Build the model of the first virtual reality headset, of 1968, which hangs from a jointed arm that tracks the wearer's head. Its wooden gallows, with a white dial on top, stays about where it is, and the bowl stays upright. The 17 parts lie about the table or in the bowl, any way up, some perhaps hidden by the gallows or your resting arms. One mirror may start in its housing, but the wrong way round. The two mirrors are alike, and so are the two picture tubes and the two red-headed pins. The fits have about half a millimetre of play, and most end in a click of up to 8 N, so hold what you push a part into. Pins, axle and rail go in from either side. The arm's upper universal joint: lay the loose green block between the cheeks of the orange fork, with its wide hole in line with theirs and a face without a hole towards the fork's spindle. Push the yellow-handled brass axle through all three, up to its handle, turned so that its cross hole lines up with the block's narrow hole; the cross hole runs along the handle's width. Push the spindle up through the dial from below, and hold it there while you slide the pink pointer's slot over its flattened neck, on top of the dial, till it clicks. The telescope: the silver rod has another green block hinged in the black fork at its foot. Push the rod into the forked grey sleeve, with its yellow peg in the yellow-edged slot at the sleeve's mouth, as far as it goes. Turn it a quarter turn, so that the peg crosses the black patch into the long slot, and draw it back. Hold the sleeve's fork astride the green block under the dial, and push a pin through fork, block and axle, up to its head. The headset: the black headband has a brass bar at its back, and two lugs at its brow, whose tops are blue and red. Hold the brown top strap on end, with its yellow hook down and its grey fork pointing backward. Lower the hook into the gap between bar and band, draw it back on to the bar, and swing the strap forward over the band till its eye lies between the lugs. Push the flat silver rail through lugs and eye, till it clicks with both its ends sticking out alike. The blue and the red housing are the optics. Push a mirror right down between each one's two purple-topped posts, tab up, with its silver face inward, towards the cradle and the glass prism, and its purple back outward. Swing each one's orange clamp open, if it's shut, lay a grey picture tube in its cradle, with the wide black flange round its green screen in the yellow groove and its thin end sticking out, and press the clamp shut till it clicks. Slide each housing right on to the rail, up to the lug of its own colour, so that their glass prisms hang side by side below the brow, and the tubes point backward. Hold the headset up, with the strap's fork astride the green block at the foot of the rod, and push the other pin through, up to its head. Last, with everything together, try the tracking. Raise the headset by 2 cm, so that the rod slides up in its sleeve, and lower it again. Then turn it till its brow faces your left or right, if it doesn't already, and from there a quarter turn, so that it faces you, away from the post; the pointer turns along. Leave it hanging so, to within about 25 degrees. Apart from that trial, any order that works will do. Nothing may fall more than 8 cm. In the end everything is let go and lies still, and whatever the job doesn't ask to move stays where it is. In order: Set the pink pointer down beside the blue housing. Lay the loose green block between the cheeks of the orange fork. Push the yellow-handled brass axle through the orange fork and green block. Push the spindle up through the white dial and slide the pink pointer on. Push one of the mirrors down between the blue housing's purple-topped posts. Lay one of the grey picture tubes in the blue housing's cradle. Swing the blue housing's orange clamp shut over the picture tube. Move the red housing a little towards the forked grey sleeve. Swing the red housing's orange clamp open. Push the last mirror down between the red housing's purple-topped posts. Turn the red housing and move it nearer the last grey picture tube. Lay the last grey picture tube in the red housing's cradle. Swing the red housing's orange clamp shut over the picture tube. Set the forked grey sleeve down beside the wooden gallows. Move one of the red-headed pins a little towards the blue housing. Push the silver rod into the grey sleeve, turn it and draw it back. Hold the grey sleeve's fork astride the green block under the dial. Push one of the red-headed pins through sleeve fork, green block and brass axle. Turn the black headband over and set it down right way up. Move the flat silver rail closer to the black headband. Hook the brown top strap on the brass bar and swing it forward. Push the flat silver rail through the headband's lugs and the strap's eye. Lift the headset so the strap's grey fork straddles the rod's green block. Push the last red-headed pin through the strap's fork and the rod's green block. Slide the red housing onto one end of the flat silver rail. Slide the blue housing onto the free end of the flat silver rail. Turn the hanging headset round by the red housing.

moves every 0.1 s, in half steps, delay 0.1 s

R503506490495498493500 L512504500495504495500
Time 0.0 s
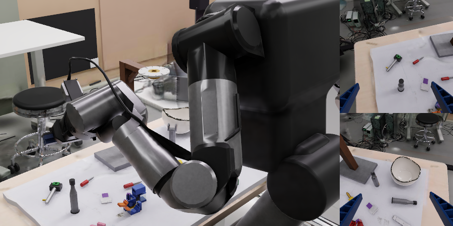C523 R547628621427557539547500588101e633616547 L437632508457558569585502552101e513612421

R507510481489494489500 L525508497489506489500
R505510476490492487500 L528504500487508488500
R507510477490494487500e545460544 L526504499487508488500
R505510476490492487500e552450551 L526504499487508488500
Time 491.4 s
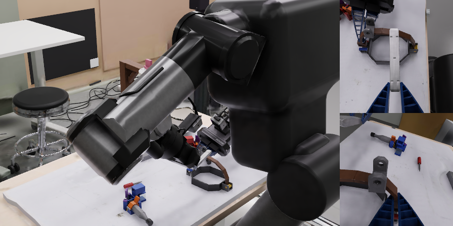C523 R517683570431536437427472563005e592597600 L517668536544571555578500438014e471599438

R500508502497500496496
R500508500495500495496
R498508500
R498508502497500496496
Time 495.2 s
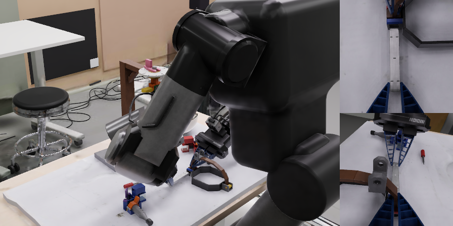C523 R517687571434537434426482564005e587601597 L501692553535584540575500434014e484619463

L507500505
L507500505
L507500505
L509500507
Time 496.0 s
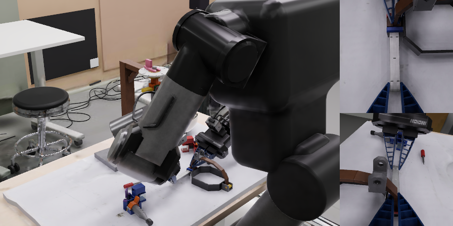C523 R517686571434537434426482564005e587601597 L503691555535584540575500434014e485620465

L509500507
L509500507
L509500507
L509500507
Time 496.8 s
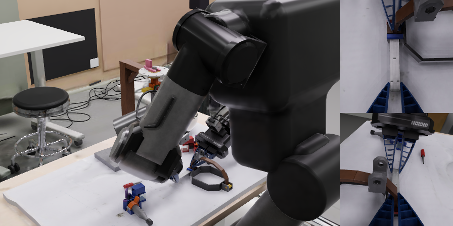C523 R517687571434537434426482564005e587601597 L505692558535585540575500434014e486620467

L513498510
L513498512
L511498509
L511500509
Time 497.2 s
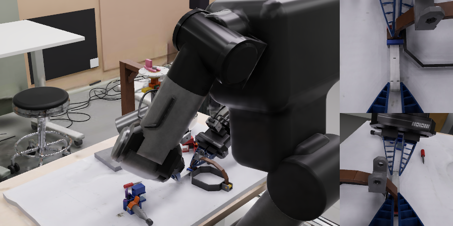C523 R517687571434537434426482564005e587601597 L506692559535585540575500434014e487620468

L511500509
L513498510
L511498509
L511498509
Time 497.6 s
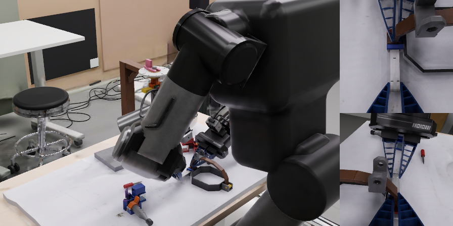C523 R517687571434537434426482564005e587601597 L507692560535585540575500434014e487621470

L511498509
L511498509
L511498509
L511498509
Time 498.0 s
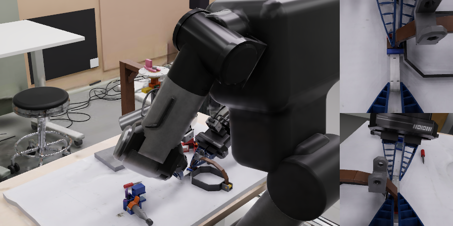C523 R517687571434537434426482564005e587601597 L508692561535585540575500434014e488621471

L511498509
L513498510
L511498509e493494509
L511498509e491494509
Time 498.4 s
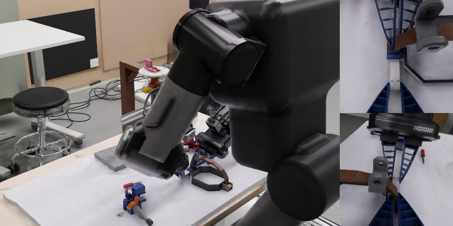C523 R517687571434537434426482564005e587601597 L509692563535585540575500434014e488621472

L509498509
L511498509
L511498509
L509498507
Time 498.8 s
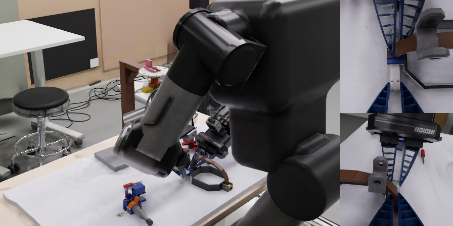C523 R517687571434537434426482564005e587601597 L511692564535585540575500434014e487620473

L505498505
L505498505
L506498503
L504498502
hold
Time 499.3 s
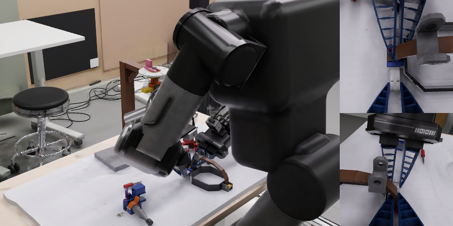C523 R517687571434537434426482564005e587601597 L511692565535585540575500434014e487620474

hold
L504500502
L505500505
L503500504
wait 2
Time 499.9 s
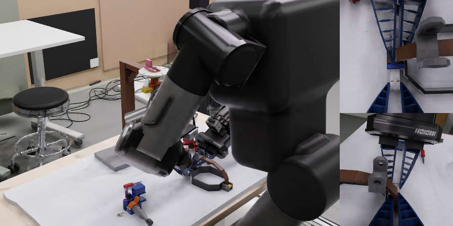C523 R517687571434537434426482564005e587601597 L511692565535585540575500434014e488620474

hold
R500500500500500500514 L502500500500500500514
R500500500500500500508 L502500500500500500508
R500500500500500500505 L500500500500500500506
L496502498
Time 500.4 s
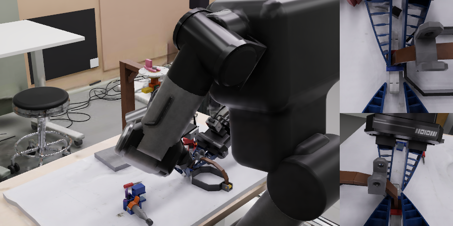C523 R517686570434537434425482564013e587601597 L512691566536584540575500434022e488620475

L496502498
hold
hold
R507496509500500500523 L493492493500500500508
R514492516502498500523 L487482488500500500508
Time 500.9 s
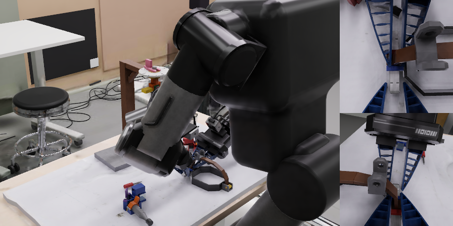C523 R517686570434537434425482564017e587601597 L512691565536584540575500434023e488620474

R520492521504498501513 L485478488500500500505
R520490521 L486478486
R520490519504498502500 L486478486
R518490518 L486478486
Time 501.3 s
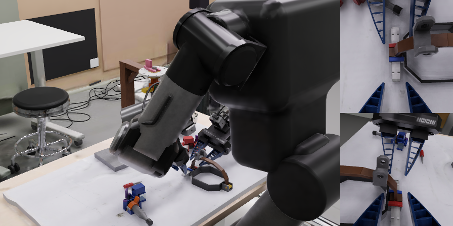C523 R520684574435537434425481563035e589599599 L509687563535584540574500433029e485619472

R518490518504498502500 L487478488
R516492516 L489482491
R509496509504498502500 L483490490
R505498505505496505500 L475496489500502498500e479486489
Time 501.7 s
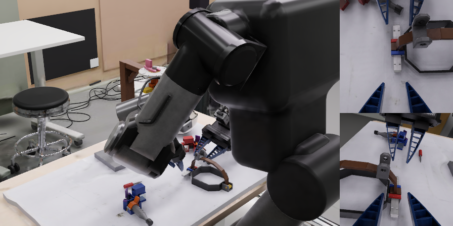C523 R523683577435538434425478562035e591598600 L506683561536584540574500433029e482618469

R504498502507496507500 L471500488e477486489
R503498504509496507500 L469502490502502500500
R502498502507496505500 L473500490
R501498504507496505500 L469500490500502498500
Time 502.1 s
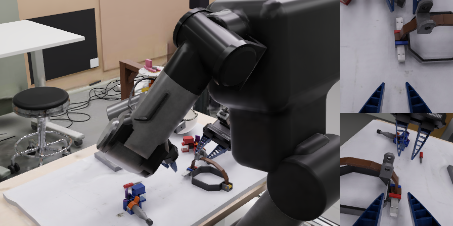C523 R524682577435538434424472558035e592597601 L501682559537584540573500432029e479616468

R501498504507496505500 L471500490
R501498506507496505500 L471500492500500498500
R499498504507496505500 L473500492
R499498504507498507500 L471500492502502498500
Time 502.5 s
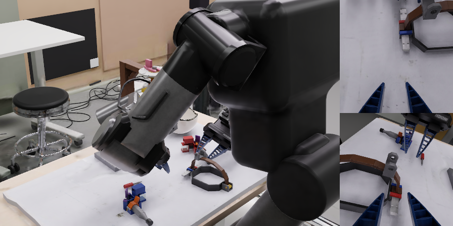C523 R524682577436539433423466554035e592596601 L495683556539583540572499431029e477614466

R499498504507496507500 L471498492
R502500502507496505500 L469500490
R502498502507496505500 L471500492502502498500
R499496504507496507500 L469500490
